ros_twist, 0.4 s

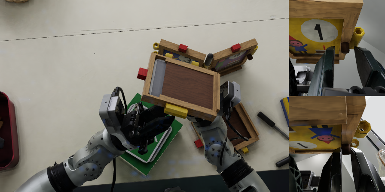R 322 -65 258, 51 43 75, 86 -19 -47, 11. L 239 -38 303, 20 -72 67, -86 19 47, 27. Camera 85 14 946, 28 -2 -96, -6 -100 0

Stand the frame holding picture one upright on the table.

right_twist: {linear: {x: 0.000, y: 0.000, z: 0.000}, angular: {x: 0.00, y: 0.00, z: 0.00}}
right_gripper: {position: 0.000}
left_twist: {linear: {x: -0.001, y: -0.001, z: 0.003}, angular: {x: -0.01, y: -0.01, z: 0.01}}
left_gripper: {position: 0.000}
